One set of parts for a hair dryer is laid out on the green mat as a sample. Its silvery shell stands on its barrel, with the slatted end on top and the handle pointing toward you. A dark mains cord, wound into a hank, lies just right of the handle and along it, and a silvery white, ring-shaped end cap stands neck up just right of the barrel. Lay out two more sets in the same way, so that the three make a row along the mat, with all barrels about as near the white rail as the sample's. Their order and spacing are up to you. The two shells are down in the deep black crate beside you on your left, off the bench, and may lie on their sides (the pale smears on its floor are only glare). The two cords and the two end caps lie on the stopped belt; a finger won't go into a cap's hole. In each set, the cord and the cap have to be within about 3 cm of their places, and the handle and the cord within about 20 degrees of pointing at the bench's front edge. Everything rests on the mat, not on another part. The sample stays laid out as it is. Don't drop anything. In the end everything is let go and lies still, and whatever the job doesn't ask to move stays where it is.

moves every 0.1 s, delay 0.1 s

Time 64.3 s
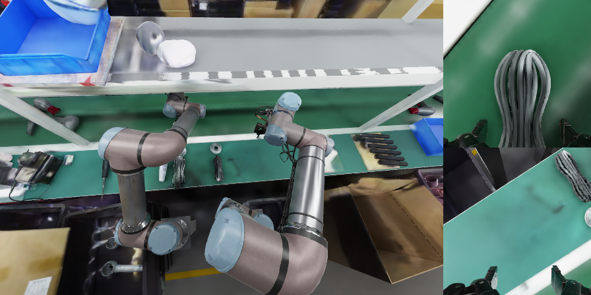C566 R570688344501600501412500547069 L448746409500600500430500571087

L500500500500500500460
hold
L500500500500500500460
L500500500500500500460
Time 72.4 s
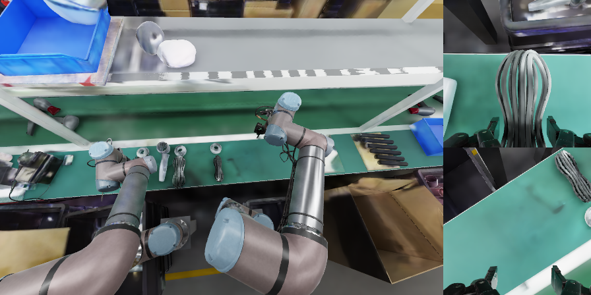C566 R570688344501600501412500547069 L390730308500600500400500491061

L500557499
L500546499
L501531498
L501517499
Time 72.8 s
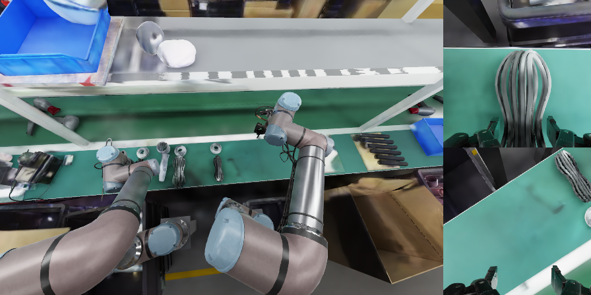C566 R570688344501600501412500547069 L390741308500600500400500491061

L500509499
L500505499
L500503500
L500501500
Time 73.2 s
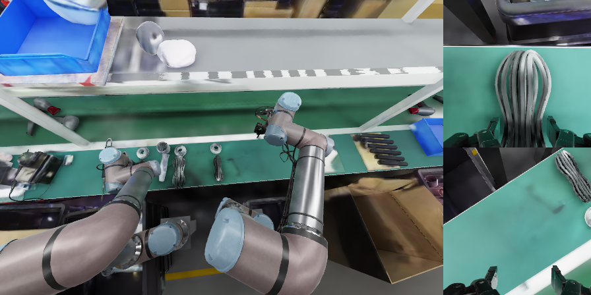C566 R570688344501600501412500547069 L390744308500600500400500491061

hold
hold
hold
hold
L500499500500500500514
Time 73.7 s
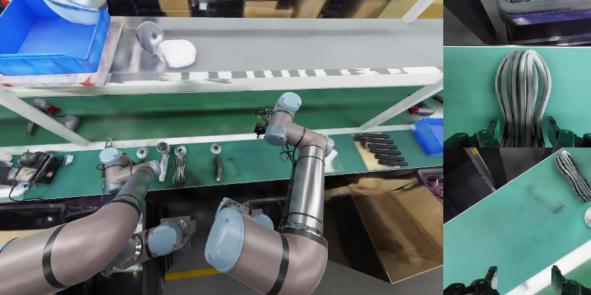C566 R570688344501600501412500547069 L390745308500600499400500491061

L500499500500500500513
L500499500500500500513
L500499500500500500513
L500493500500500500513
